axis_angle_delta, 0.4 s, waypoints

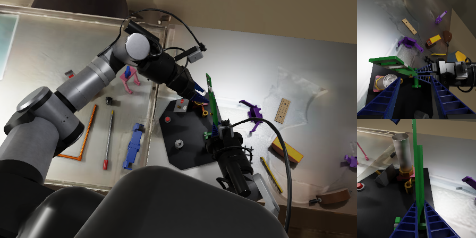R 387 -51 55, 71 49 -50, 57 -82 1, 14. L 431 21 171, 7 -82 -57, -67 -46 58, 59. Camera 140 -1 973, 23 9 -97, 35 -94 0

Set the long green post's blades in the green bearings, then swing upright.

right position: -0.7 -0.5 0.4; rotation: 0.60 -0.80 -0.05 11.2; gripper: 0.0
left position: 0.0 0.0 -0.1; rotation: 0.86 -0.52 -0.02 0.1; gripper: 6.0
